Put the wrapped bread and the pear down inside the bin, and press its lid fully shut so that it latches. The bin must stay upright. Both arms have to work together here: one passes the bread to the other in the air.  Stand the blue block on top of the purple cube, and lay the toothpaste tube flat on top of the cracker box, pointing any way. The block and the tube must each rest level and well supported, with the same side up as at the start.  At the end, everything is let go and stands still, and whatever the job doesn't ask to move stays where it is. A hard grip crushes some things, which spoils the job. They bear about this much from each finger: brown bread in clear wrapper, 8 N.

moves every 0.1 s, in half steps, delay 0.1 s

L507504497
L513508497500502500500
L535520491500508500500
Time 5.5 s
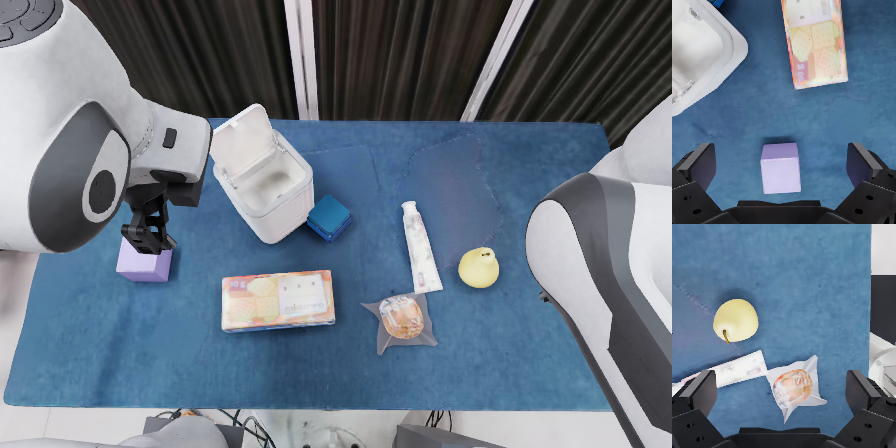C569 R572647291498600494491494401085e562557178 L449641307501600499492499400085e437558189

L554534486500512500500
L585552476500522500500
L607568469500530498500
L632582462498540498500
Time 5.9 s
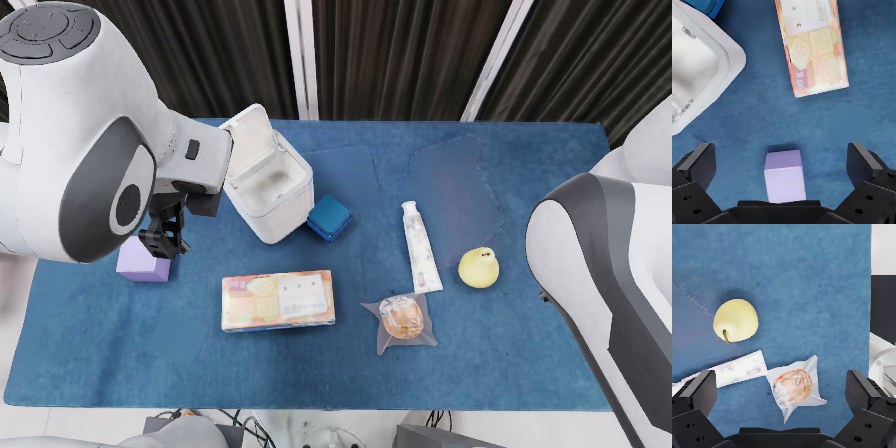C569 R572647291498600494491494401085e562557178 L455645306499600500485500401085e436558189

L643592458498548498500
L651600456497558497500
L653602457497564497500
L653604457494568499500
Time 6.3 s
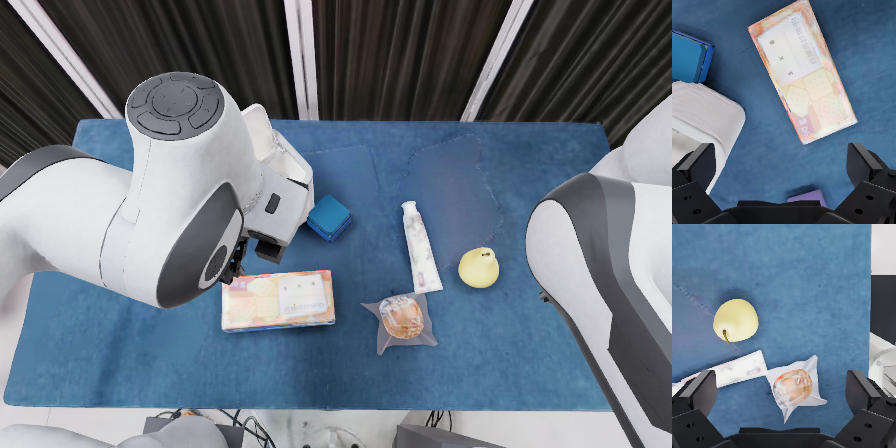C569 R572647291498600494491494401085e562557178 L475656301499600502461502408085e434556193

L653604459494568499500
L653606459492568500500
L655606457492568500500
L657606458492564500500
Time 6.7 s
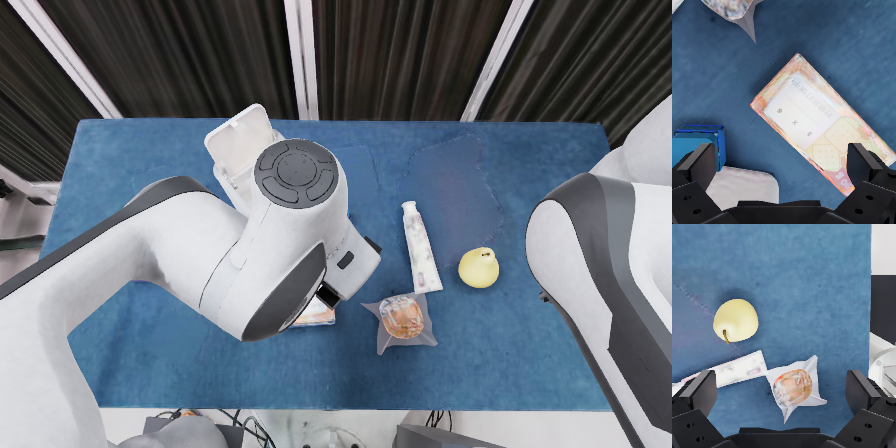C569 R572647291498600494491494401085e562557178 L496669295499600503432502427085e436552205

L661602460492562500500
L652596465492554500500
L640592468492548500500
L616580477494536501500
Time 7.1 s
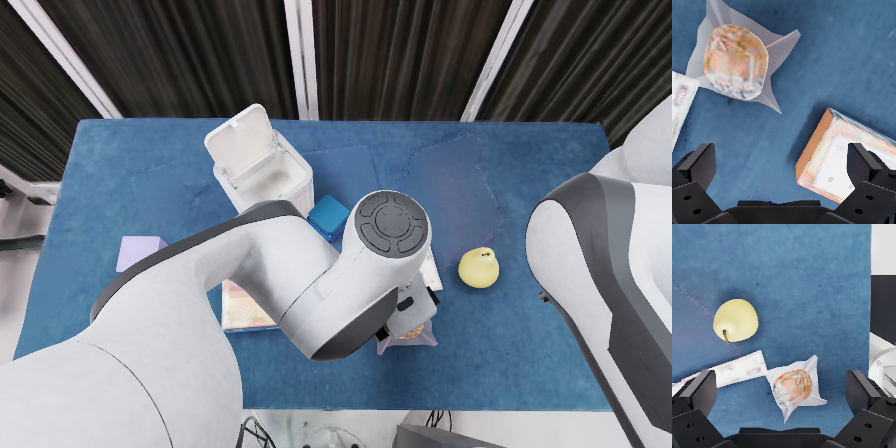C569 R572647291498600494491494401085e562557178 L518682288500600502413501450085e447550222

L596570483496528501500
L570552489498520502500
L551538493498512502500
L532524495500506502500
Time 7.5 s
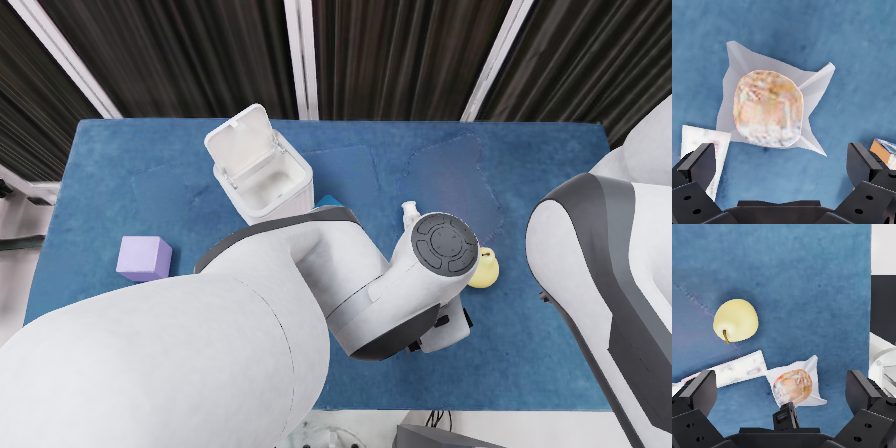C569 R572647291498600494491494401085e562557178 L531691285501600500407501464085e457552234

L519514498
L513510497
L509508496
L509508496
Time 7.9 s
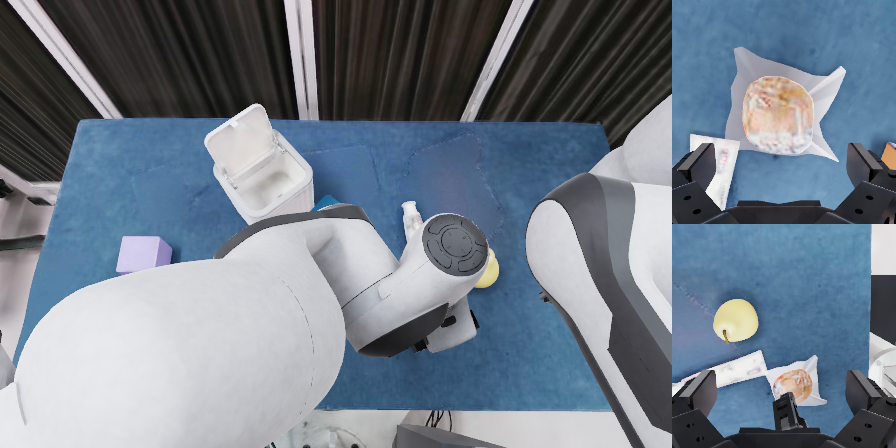C569 R572647291498600494491494401085e562557178 L533692285500600500406500466085e459553237

L507508495
L507508495
L507508497
L504506499
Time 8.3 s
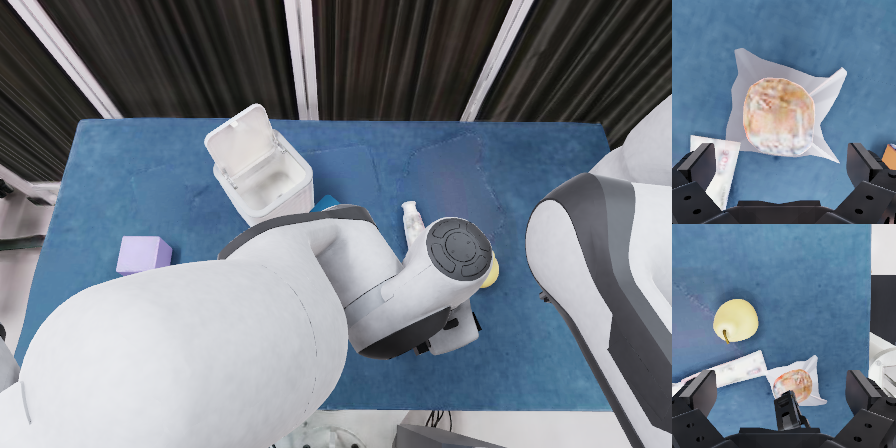C569 R572647291498600494491494401085e562557178 L534692285500600500406500465085e459553237

L502504500
hold
hold
hold
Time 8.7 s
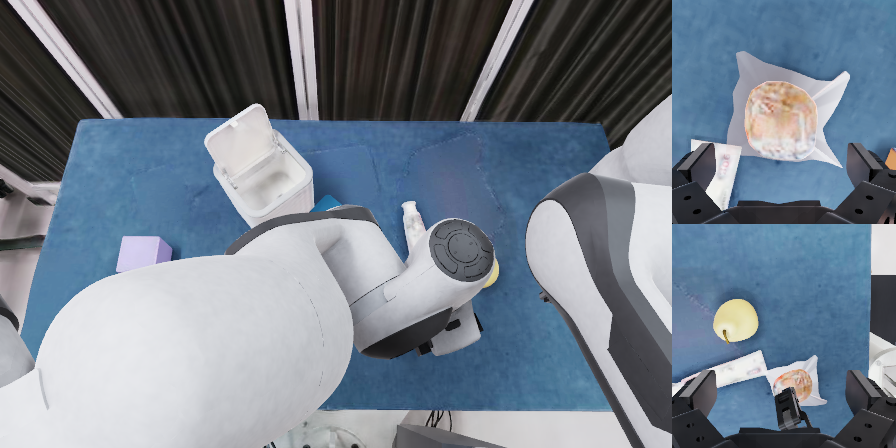C569 R572647291498600494491494401085e562557178 L534693284500600500406500465085e460553239

L498498502
L498498502
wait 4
L498506502
L498514502
L500540502
L500566502498502500500
L498584500
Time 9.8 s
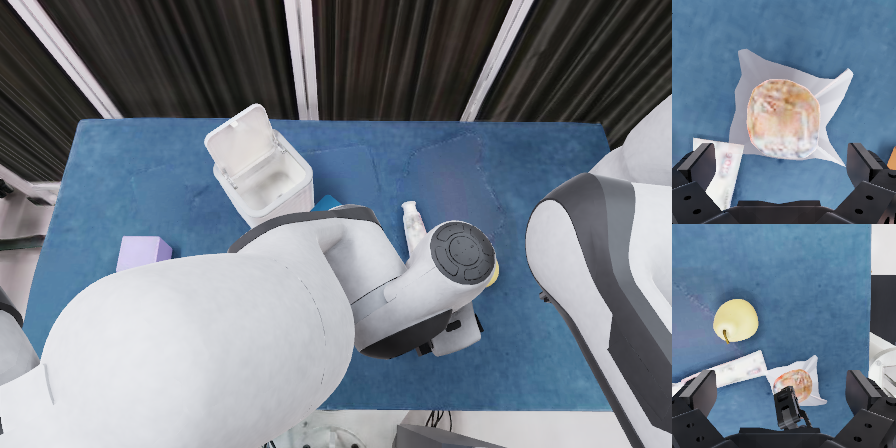C569 R572647291498600494491494401085e562557178 L535694285500600501406500466085e461554240

L498594498
L498588498
L500574498
L504562501
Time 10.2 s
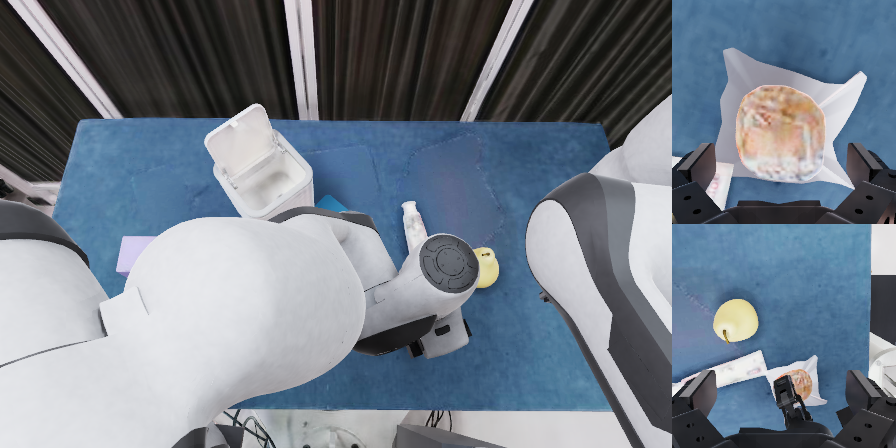C569 R572647291498600494491494401085e562557178 L534706285500600500406500466085e466558248

L508554502
L507544504
L508540502
L505528503
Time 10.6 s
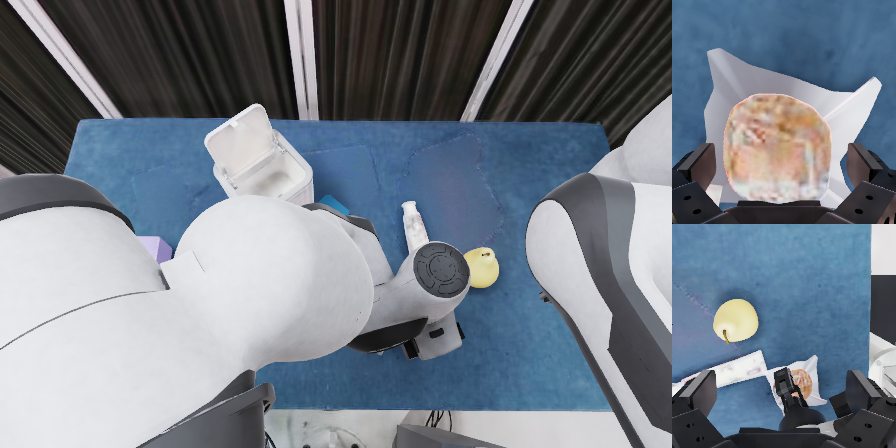C569 R572647291498600494491494401085e562557178 L534713284500600500406500466085e470561254

L505518503
L505510505
L503506505
L503504505502500500481
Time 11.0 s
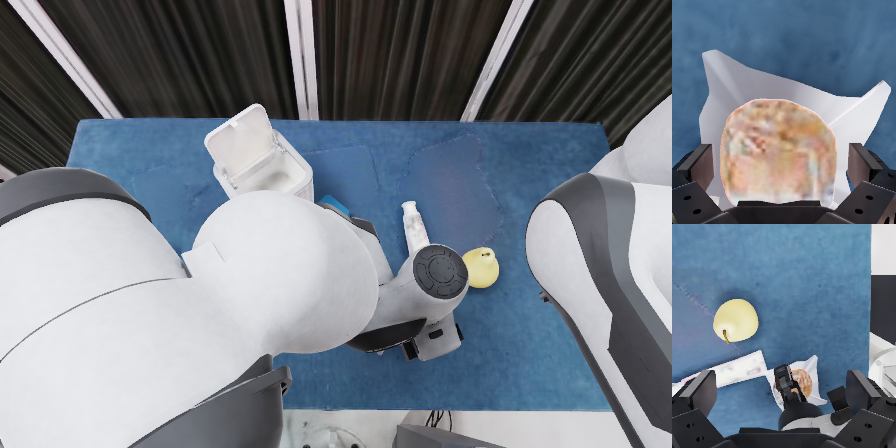C569 R572647291498600494491494401085e562557178 L534716284500600499406500466085e472563255

L502504502502502502481
L502504500500500502482
L502504498
L500504498
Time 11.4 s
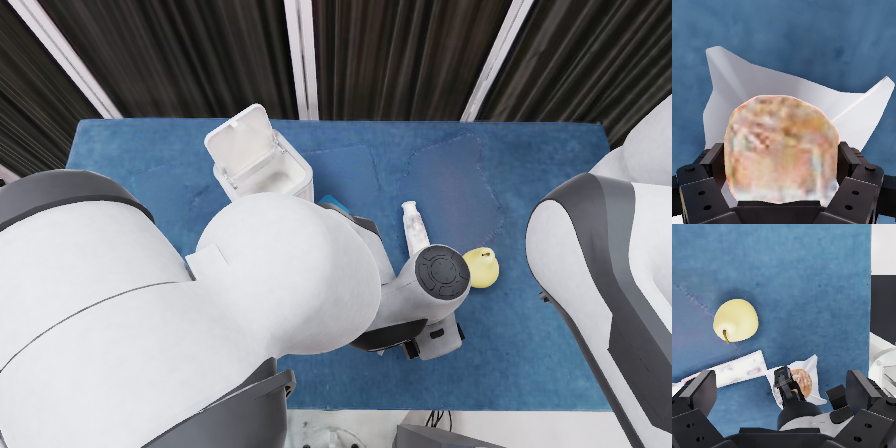C569 R572647291498600494491494401085e562557178 L535716285500600500406500467066e472563255

L498504500
L498504500
L498504500
L498504498
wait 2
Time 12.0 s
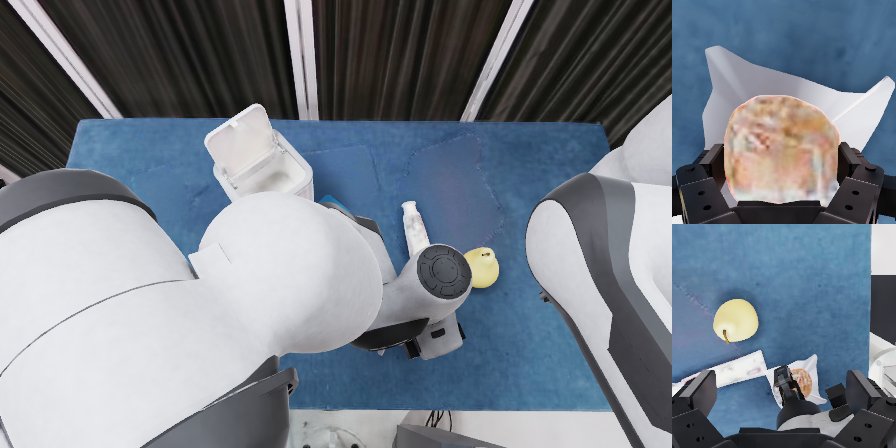C569 R572647291498600494491494401085e562557178 L535716285499600500406499467066e473563255

L498492498
L498482498
L494456501
L489430502
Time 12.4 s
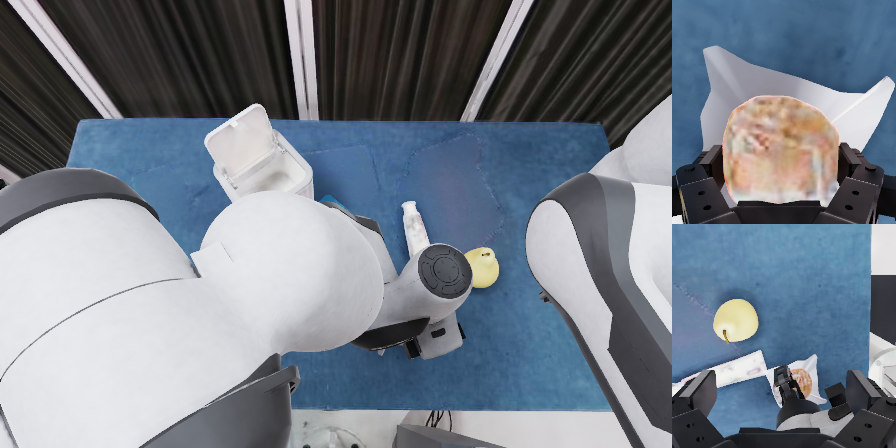C569 R572647291498600494491494401085e562557178 L535716285499600499406499466066e472563255

R491500502500502500461 L478410505499498496500
R483500504498502502461 L467394511501496494500
R457500511497506503464 L436384518500488490500
R431500517495510505478 L407380520501482486500
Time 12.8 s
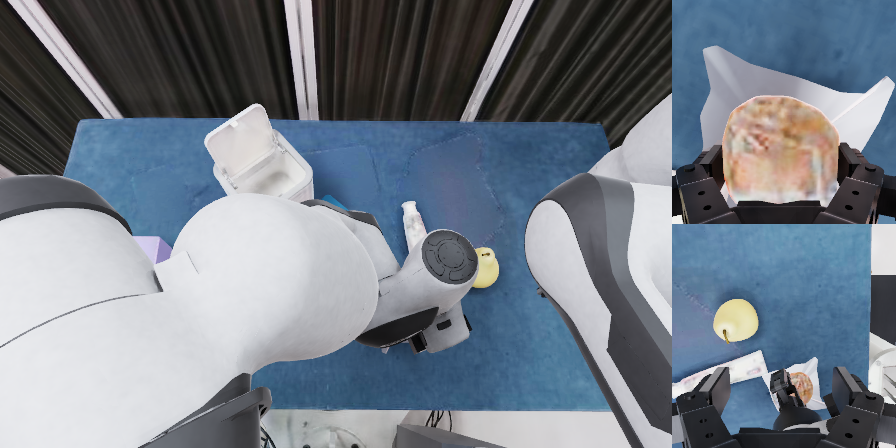C569 R572647291498600494491494401061e562557178 L535709286500600497407499463066e468560251

R391502527490518508492 L373374525498470481500
R365504533485522511500 L348366527499462477500
R339506542478530514500 L335360530497452475500
R325508547472536516500 L331356532496446470500
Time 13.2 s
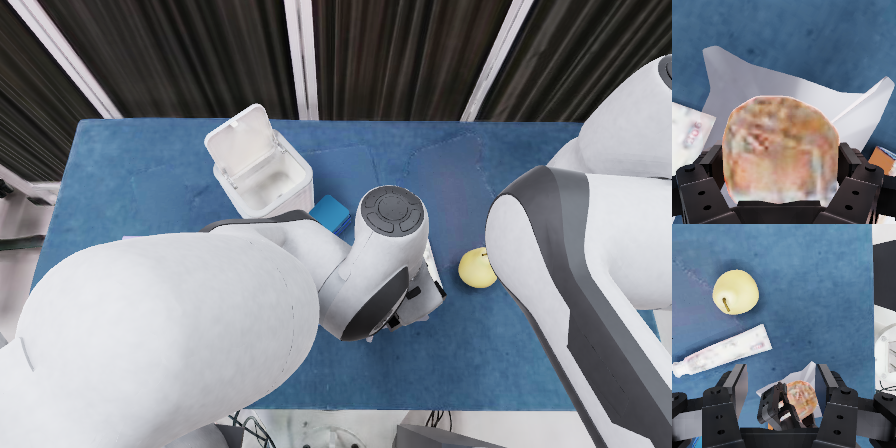C569 R558646294494600494484493402046e562556181 L523694291510599491415504447066e456553237

R319508549467542519500 L333356530495438466500
R316508553465544521500 L339358525494434462500
R316508553462548522500 L339372523493430459500
R316508553460550524500 L341384522491428457500
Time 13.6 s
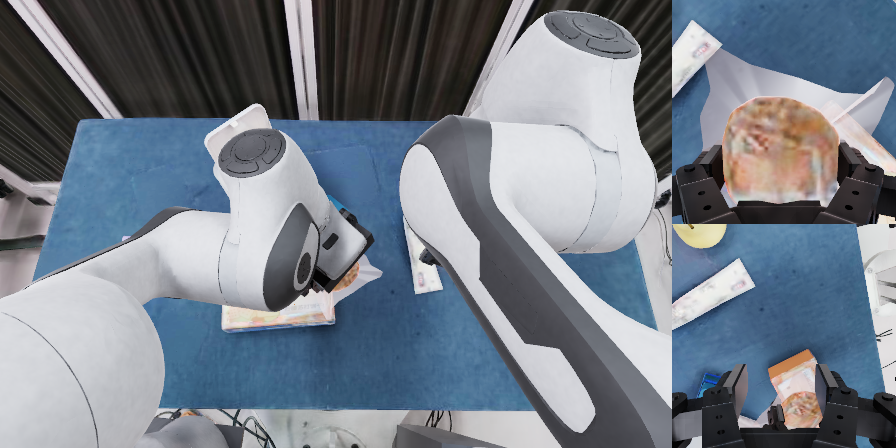C569 R529646301482597484464478409046e561552196 L497673299529595491442511419066e439551214

R314506550460552524500 L337410525492424455500
R314506550460552524500 L336430527490422455500
R312504552462552524500 L336460529489422457500
R312506554462552524500 L337480531489426459500
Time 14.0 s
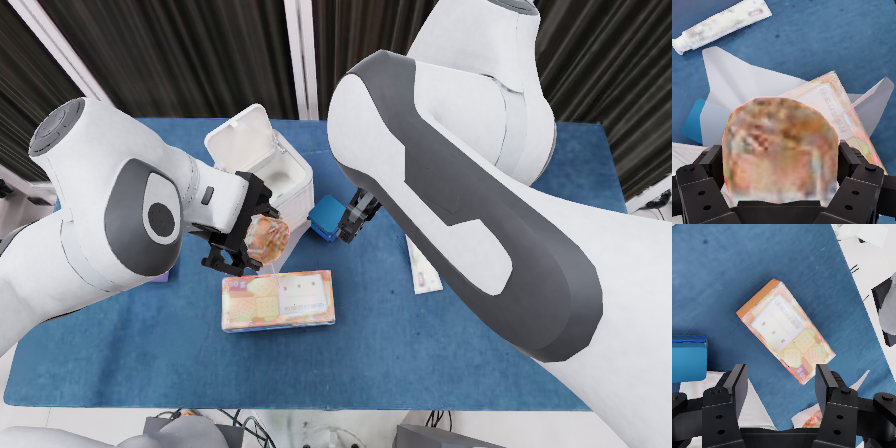C569 R506646306467591476448461424046e559550211 L474663306547588499474513404066e433554200

R311506556464550523500 L341498534488430460500
R311508556466550523500 L344508537490436463500
R309508555467546521500 L355516541491446467500
R309508555469544520500 L362518547494456472500e499476594
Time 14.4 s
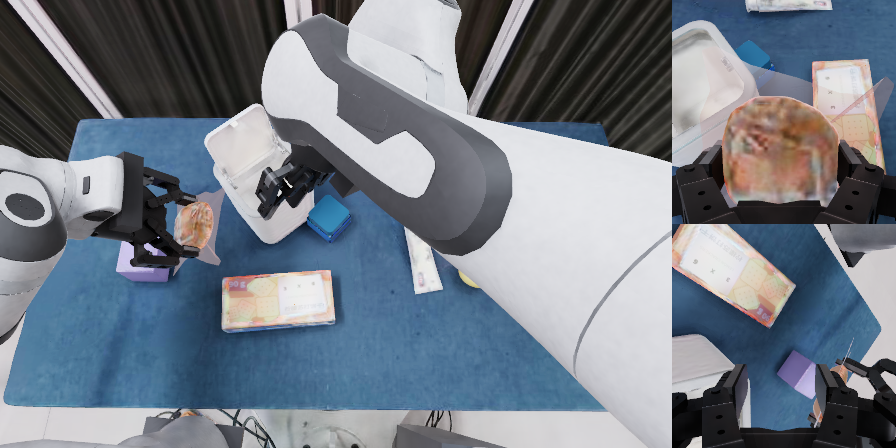C569 R479646312451583473437445445046e556552226 L448662310560578514514507401066e432554200

R320506554471538518500 L383516545495468478500
R328506551474534517500 L400514543498478483500
R353506545478528514500 L433510534499488487500
R374506541481522510500 L457504527502492490500
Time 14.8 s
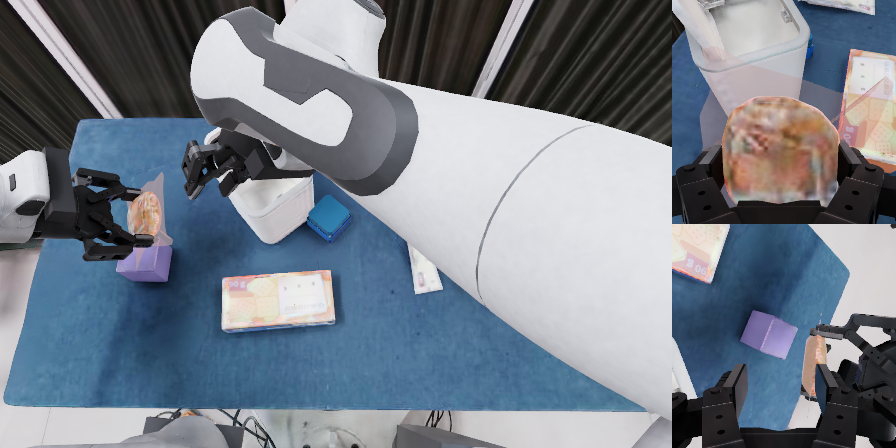C569 R455646318440576475433435464046e551556239 L429665315564573522533499405066e431551211

R407504532486516509500 L481498518506498493500
R431502525488512508500 L497492512508500494500
R457502519490510506500 L505488505510500494500
R472502514493508505500 L507486504512500494500
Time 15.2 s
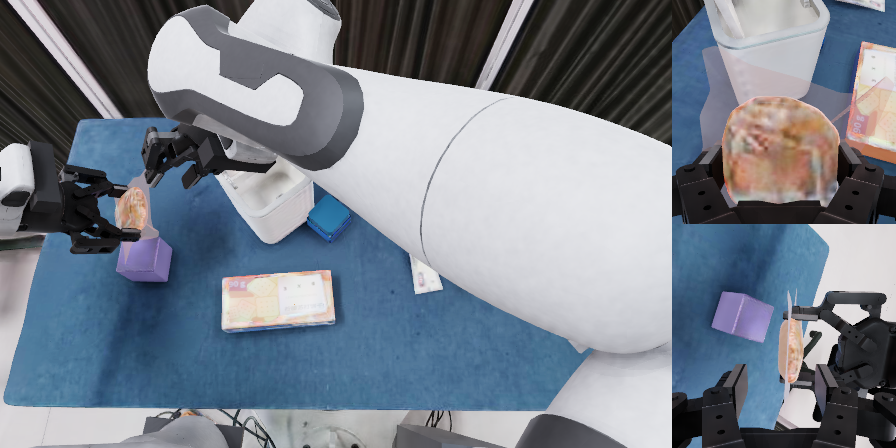C569 R442647322436573475433431472046e547559246 L424667318565573521535496406066e430551219

R481502510495506503500 L507484504512500494500
R482502506495504503500 L508486502512500494500
R483504504495504503500 L506488499509500496500
R485504505495504503500 L505490497507500497500
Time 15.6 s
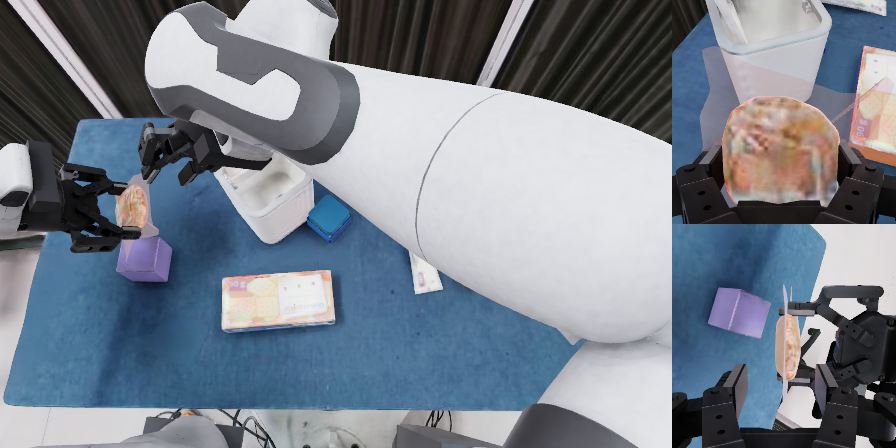C569 R441646323435572475433431473046e547560248 L424666319566571523535499406066e430551219

R485506503495504503500 L505492497
R489506504 L507494495
R493504503 L507494495
L507496495
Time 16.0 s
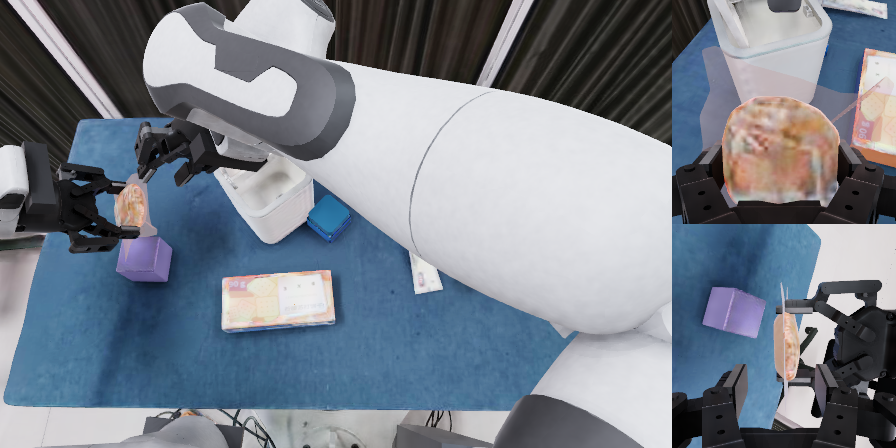C569 R439647323434571475434429475046e546561249 L424665319567571524535500406066e430551218

L507496497
R502496498
R502496498
R503498497
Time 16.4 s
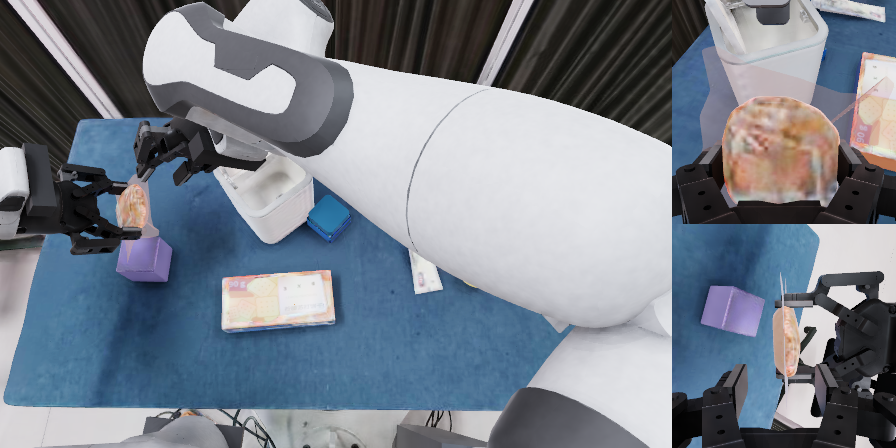C569 R439647324434570475434429476046e546561249 L425665318567570525534500406066e430551217

R503498497 L498504502
R503498497 L496504501
R503498497 L496504501
R503498497 L498504502
R503498497 L498504502
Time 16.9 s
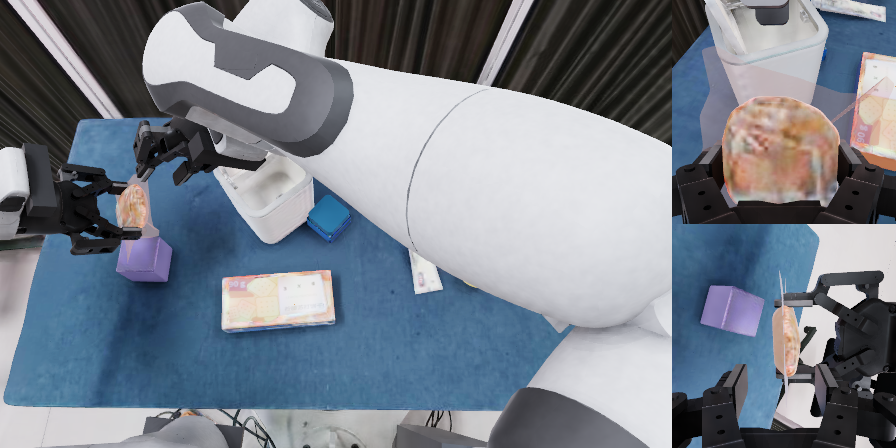C569 R439647324434570475434429475046e546561249 L425665318567570525534501406066e430551216

R503498497
R505498497
R497504495
R489510493
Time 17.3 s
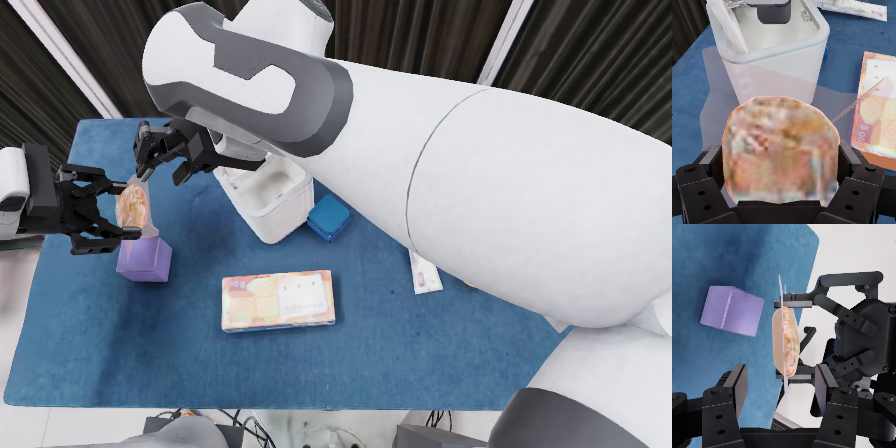C569 R439647324434570475434429475046e546561249 L425665318566570525535501406066e430551216

R470526487504498499500
R453544481504496499500
R447554480504496499500
R449560482
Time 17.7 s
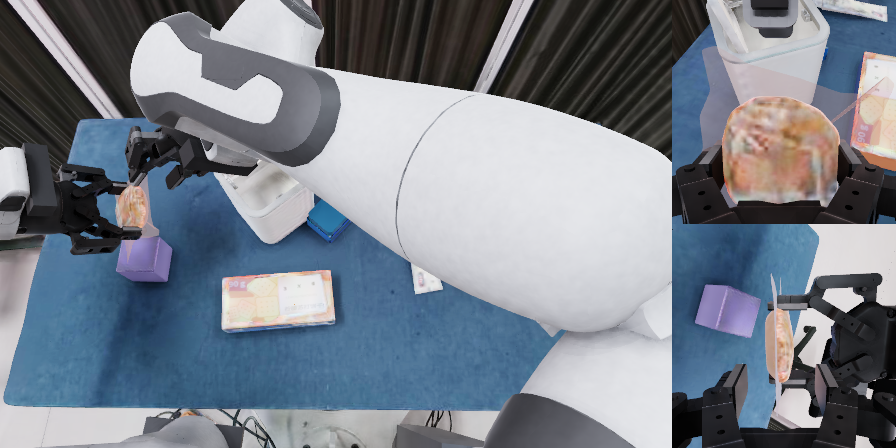C569 R435649322434571476434429474046e545562249 L425665318566570525535500406066e430551216

R455558490
R462552496
R469544499
R471536502
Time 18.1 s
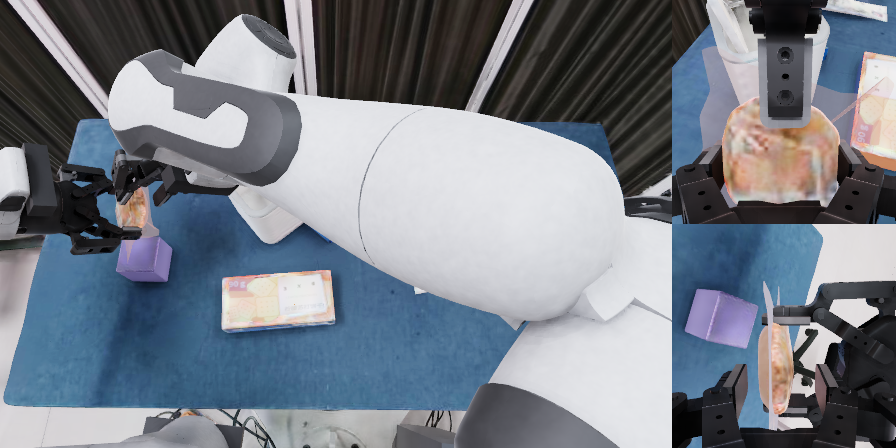C569 R429656318435572476434430473046e542564252 L425665318566570525535500406066e430551216

R478526505
R482516508
R487512511
R489508512
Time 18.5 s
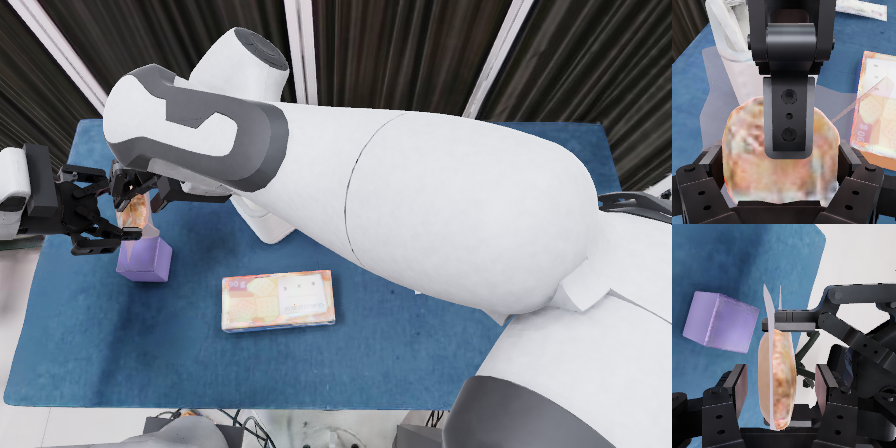C569 R427658317435572475433430473046e541565253 L425665318566570525535500406066e430551217

R489508512
R489510512
R490510510502496502472
R492510508502496502472
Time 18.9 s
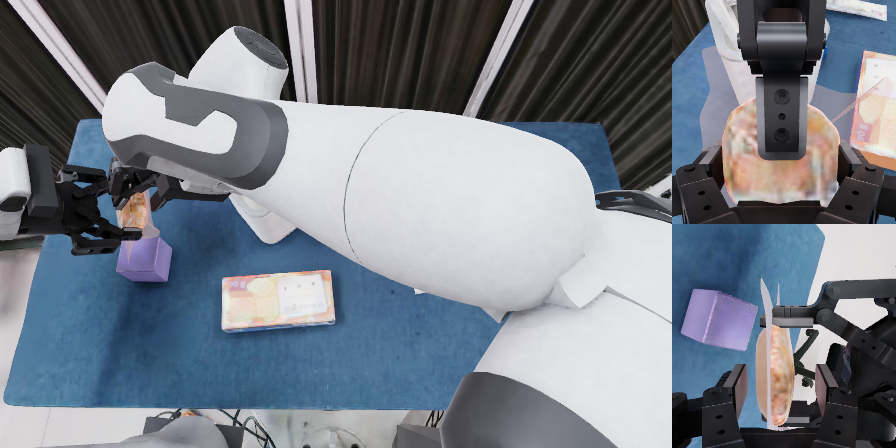C569 R426658318434571476434430474043e540566253 L425665318566571525535500406066e430551217

R495508505502496500475
R500504502502496500489
L504498499
L507496497
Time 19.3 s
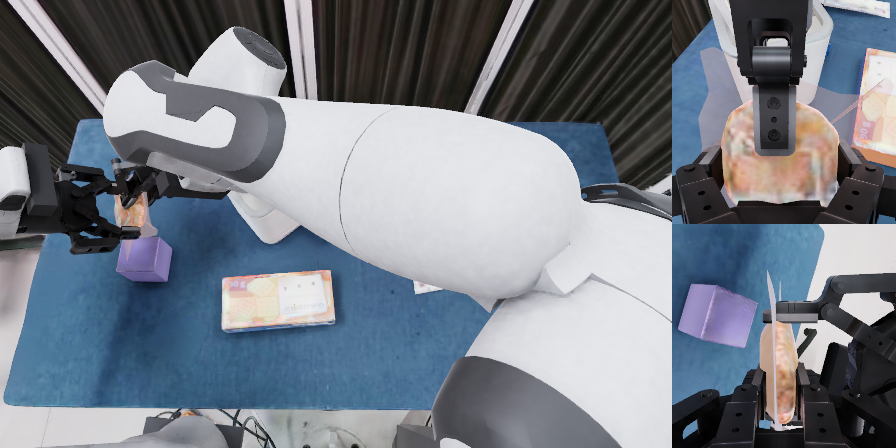C569 R425659319434571475435429473018e540567255 L424665319566571525536500407066e430551217

R503500497 L507496497
R503500497 L507496497
R503500497 L507496497
R503500497 L507496497
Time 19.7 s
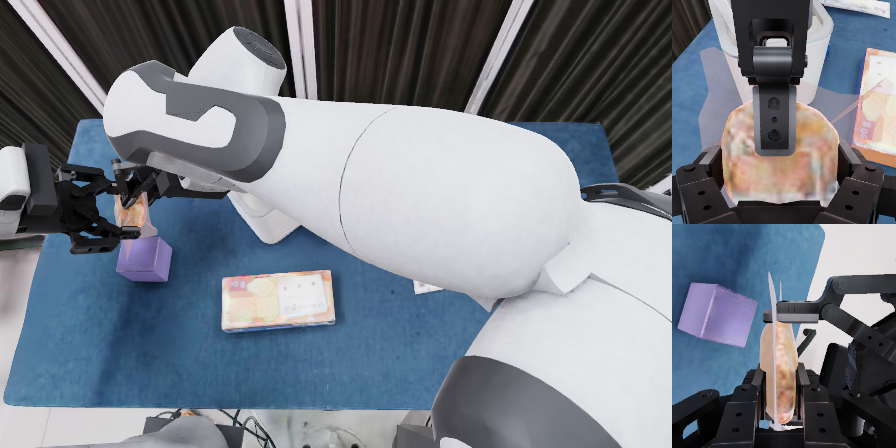C569 R425659319434571475435429472018e540567255 L424665319566571525536500407066e430551217

R503500497 L505496497
L504496499500502498519
L504496499500502498519
L502498498500502500518
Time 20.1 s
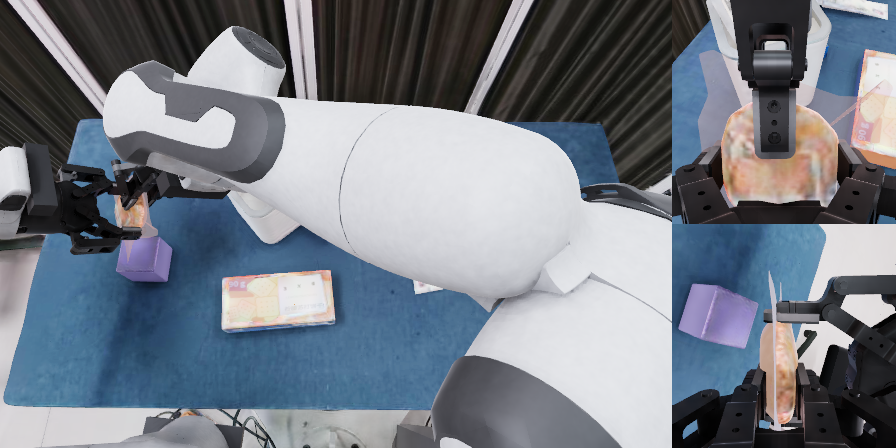C569 R425659319434571475435430472018e540567255 L425665318567570524535500406073e430551217

L493500503502498502506
L489502502
L490502500
L490504500
L492504498
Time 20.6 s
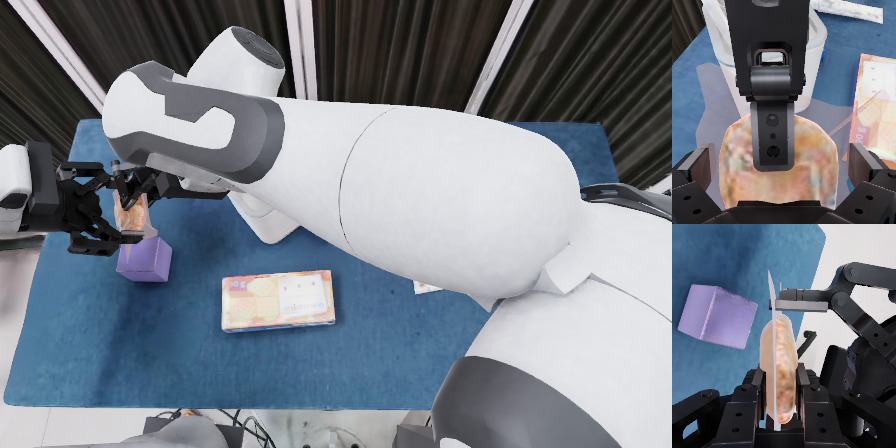C569 R425659318434571475435430472018e540567255 L426665318567570524534500406085e430551217

L495502497
L497502495
L499502496
R510492502 L494494492
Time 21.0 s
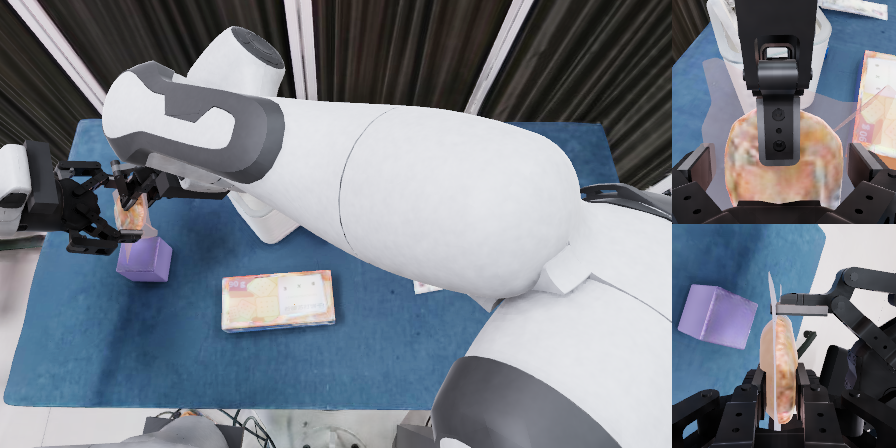C569 R425659318434571475435430472018e540567255 L425665319566571525534500406085e430551217

R515486505 L488486491
R533472509 L475468482
R548458513 L468448476
R557454511502500498500 L473440475498502502500
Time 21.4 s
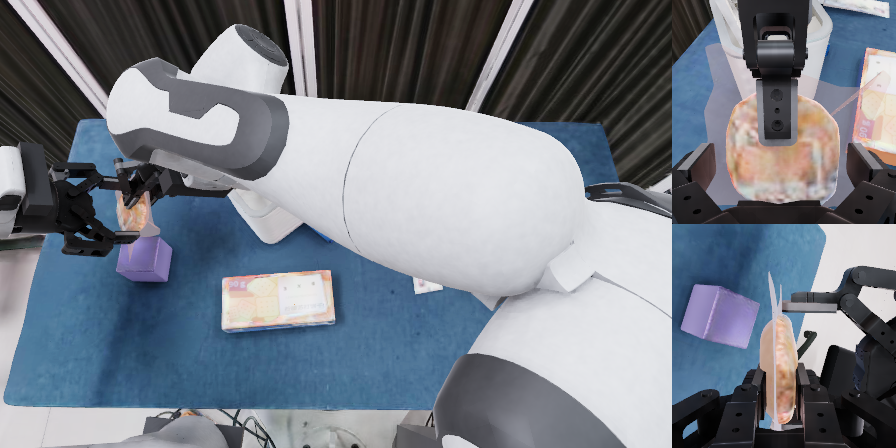C569 R427659319434571474435429472018e540566255 L423664318566571525535501406085e431551216

R562456508505500497500 L480438479497502505500
R574466498509496488500 L490442479488502526500
R588476491513492480500 L501446478480502545500
R614486487520486468500 L512444476472500570500
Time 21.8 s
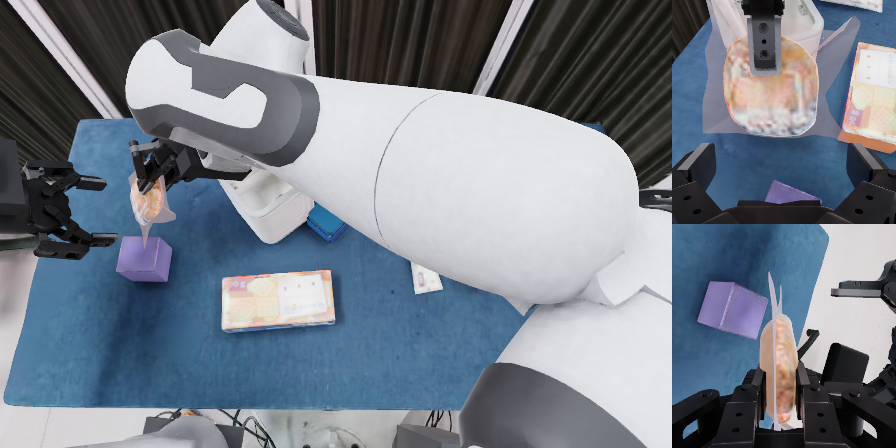C569 R435654323436573475434431470018e544564252 L418657314561576522535500406085e433552208

R635490485524484458500 L517440477470500588500
R645490492528482449500 L522444474471500590500
R646490498531480443500 L521448470472500586500
R625490510530482447500 L515464471480498563500
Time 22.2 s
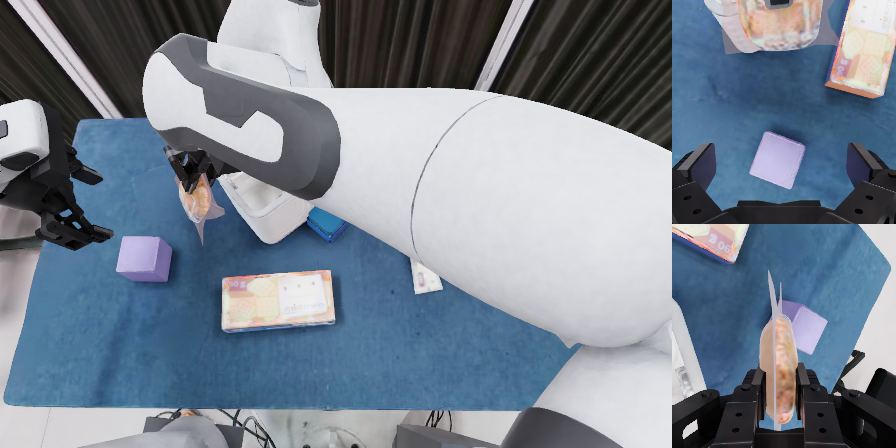C569 R453654324456588479425452454018e547560246 L421648312525597508534499406085e442554198

R601492517529484453500 L506476473484498544500
R582496535526484457500 L497488479488498524500
R573500549526484457500 L491496484491498512500
R556500560521486464500 L490500488492498506500
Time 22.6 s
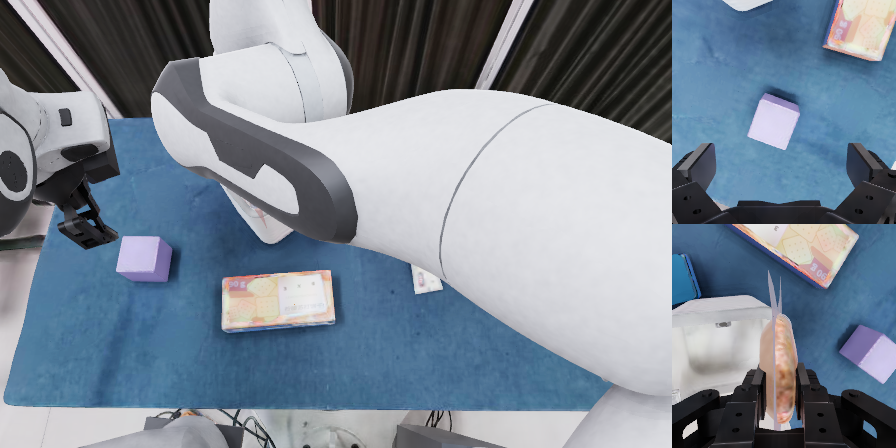C569 R470654329483598491422481441018e548557242 L423644310502600502534501406085e449556193

R540498568517490471500 L494500490495500505500
R517500559510494482500 L495500493495500503500
R503504550507496489500 L499498496
R491506531
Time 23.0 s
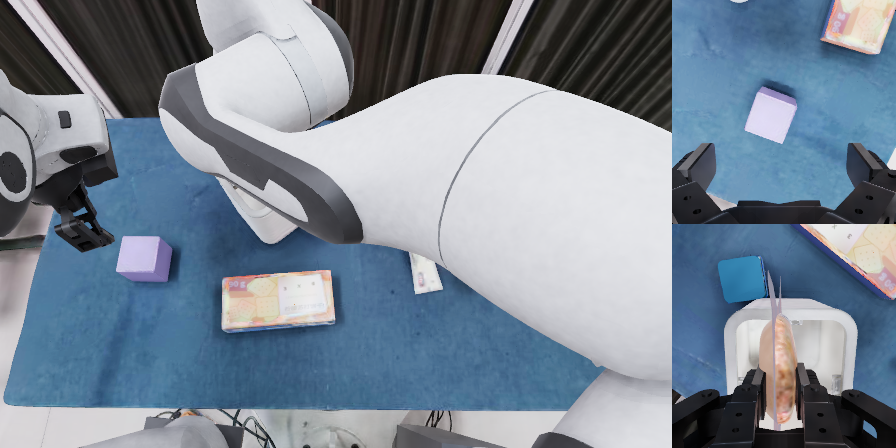C569 R479653338499600499424499435018e548558244 L422645309501600501535500406085e449556193

R486504517
R484500507
R485498503
R485496501
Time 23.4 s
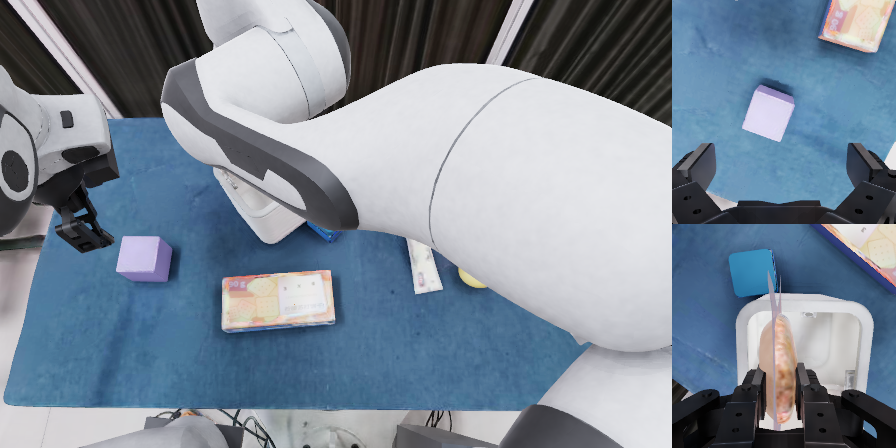C569 R479654340500600500425500434018e547559246 L422644308500600500535500406085e450556193

R487498501
R489498502
R491500502
R495502503
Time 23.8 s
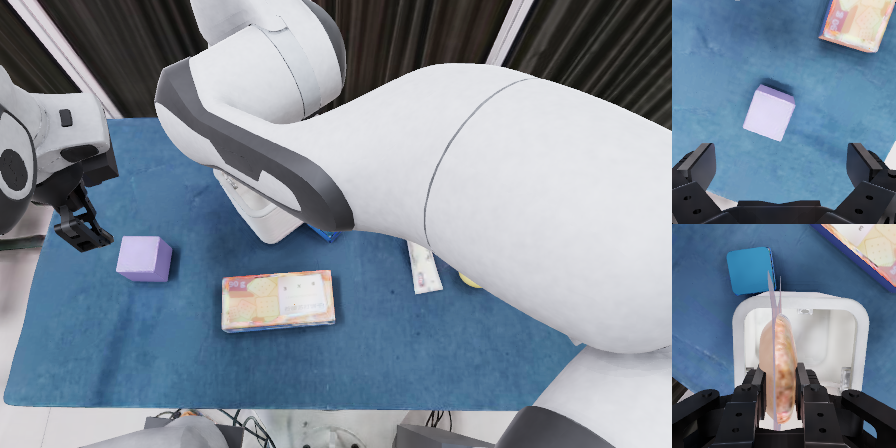C569 R478653340500600500425500434018e546560246 L422644308500600500535500406085e450556194

hold
hold
hold
hold
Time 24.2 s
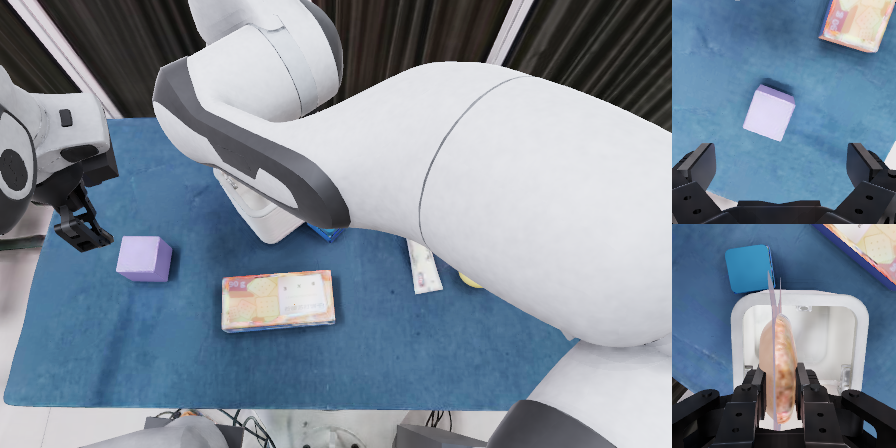C569 R477654341500600500425500434018e546560247 L422644308500600500535500406085e450556194

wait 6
R500508498
R498516498
R495544497
R491570496
R485600495500502500500
R483618494
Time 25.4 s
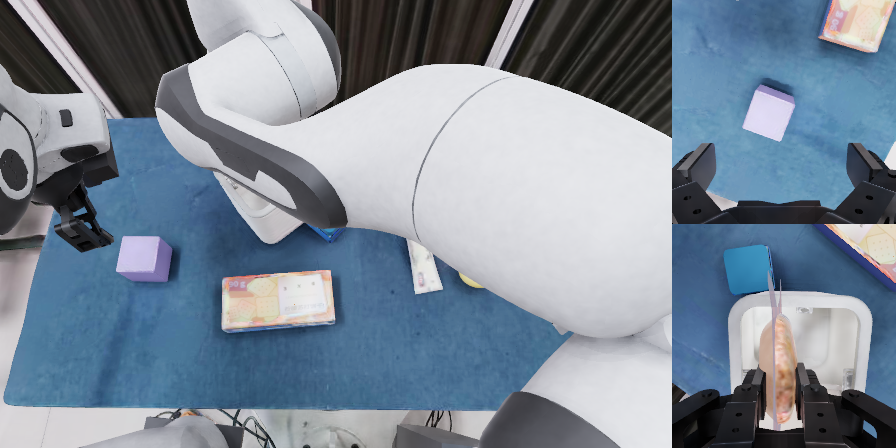C569 R477658341501600500424500434018e545561249 L422644308500600500535500406085e450556194

R483624492
R484624490
R488606491
R492590492
